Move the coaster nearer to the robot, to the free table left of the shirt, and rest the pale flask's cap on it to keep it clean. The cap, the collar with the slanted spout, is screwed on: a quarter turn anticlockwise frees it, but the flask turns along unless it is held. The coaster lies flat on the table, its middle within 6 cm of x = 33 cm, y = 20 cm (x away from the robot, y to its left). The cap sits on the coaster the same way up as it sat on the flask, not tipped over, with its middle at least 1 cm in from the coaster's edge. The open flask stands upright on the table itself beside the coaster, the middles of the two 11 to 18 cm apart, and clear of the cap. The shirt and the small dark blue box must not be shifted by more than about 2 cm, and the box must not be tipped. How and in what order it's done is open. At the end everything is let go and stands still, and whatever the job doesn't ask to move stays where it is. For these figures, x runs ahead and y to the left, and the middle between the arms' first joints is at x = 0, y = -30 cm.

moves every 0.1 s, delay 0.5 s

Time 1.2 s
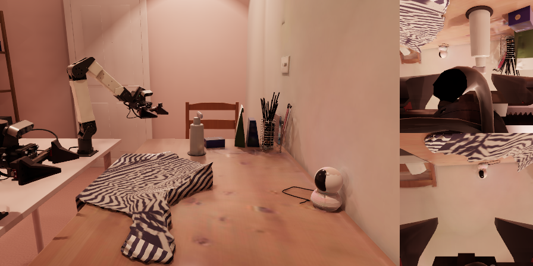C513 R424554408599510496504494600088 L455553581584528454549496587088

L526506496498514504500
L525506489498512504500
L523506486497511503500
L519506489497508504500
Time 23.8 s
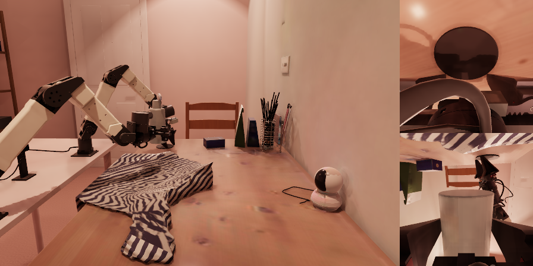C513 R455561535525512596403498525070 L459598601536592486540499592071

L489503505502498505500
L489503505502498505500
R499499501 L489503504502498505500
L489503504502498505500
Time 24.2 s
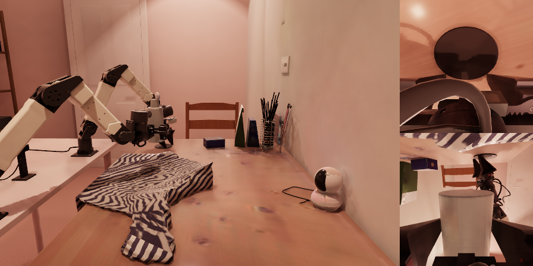C513 R453560536523512597403497523070 L457598601536592486538499592071

L489503505502498505500
L489503505502498505500
L489503504502498505500
L489503505502498505500
L490503505502498505500
L496497502502498505500
L502492499502499505500
L502474498500501501500
L504456496498504496500
L500441486496509490500
L496439474494513487500
L490442463492516486500
L489445459491517486500
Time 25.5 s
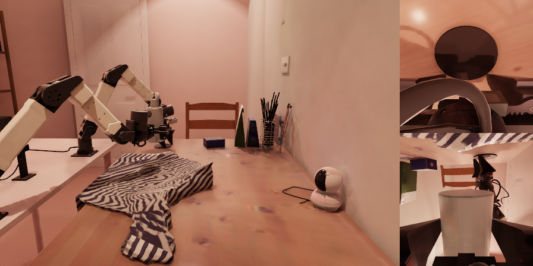C513 R453560536522512597403497523070 L456598602531594489537499593071

L488446457491517486500
L488446456490517485500
L488445455489517486500
L487445455489517486500
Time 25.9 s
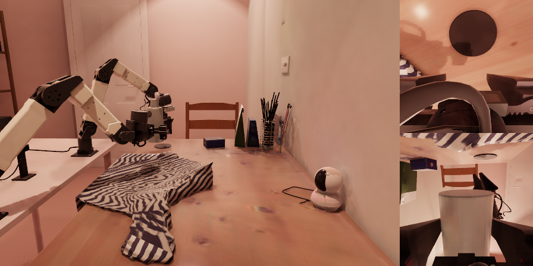C513 R453560536522512597403497523070 L455580597538591481546499589071

L486444454488517487500
L485444455488517487500
L486446454487517488500
L486447453487517489500
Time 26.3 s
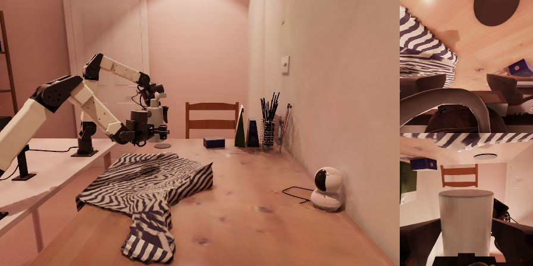C513 R453560536522512597403497523070 L450562583545581464563500578071

L492458455489513491500
L497468457491509493500
L501476466494506494500
L506483467495504496500
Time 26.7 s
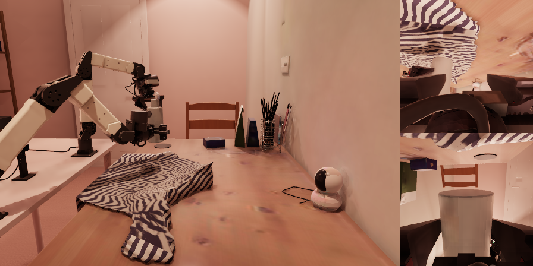C513 R453560536522512597403497523070 L445545568546569444577500564071

L511488464496503496500
L509490472497501496500
L510492478498499497500
L510494480
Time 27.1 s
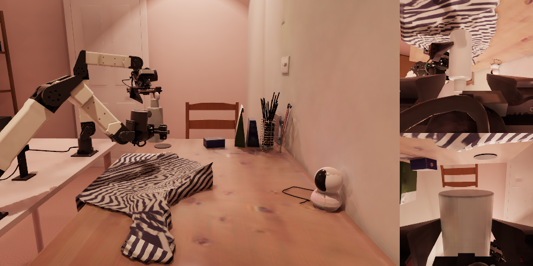C513 R453560536522512597403497523070 L443534553541559430586500550071

L511495480
L507494486499500497500
L506494488499500497500
L505494489
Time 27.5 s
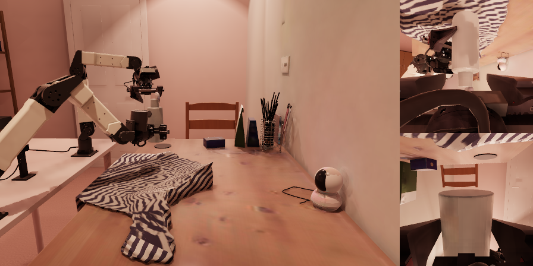C513 R453560536522512597403497523070 L446533542539556427588501547071

L504493490
L503493492499500497500
L503493492
L503493492
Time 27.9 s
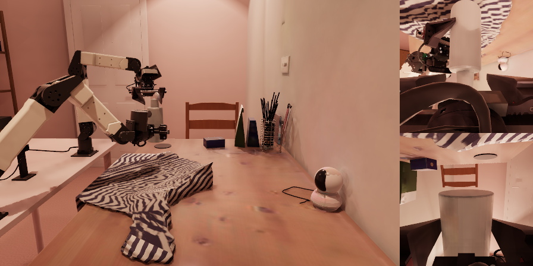C513 R453560536522512597403497523070 L450534535539556427588501548071

L503493492
L502492494
L501492497
L500491499
